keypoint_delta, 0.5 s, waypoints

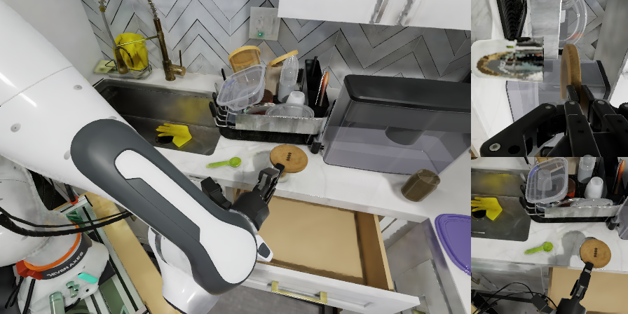R 104 429 353, 55 2 83, 1 -100 2, 10. Camera 782, 0 73 68, 100 0 0

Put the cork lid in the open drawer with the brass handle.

R490490501497485502497504501
